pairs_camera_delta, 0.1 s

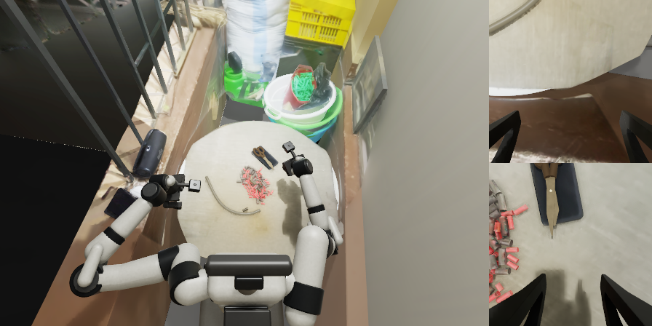R 208 15 1319, -26 7 96, 87 -42 27, 47. L -255 136 1102, 15 51 85, 0 86 -51, 86. Camera 1242, 3 -52 -86

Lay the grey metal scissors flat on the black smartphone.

R: position x=+1 y=+3 z=-3 rotation rx=-0.6 ry=-0.9 rz=+0.0 grip=+1 | L: position x=+0 y=+0 z=+0 rotation rx=+0.0 ry=+0.0 rz=+0.0 grip=+1
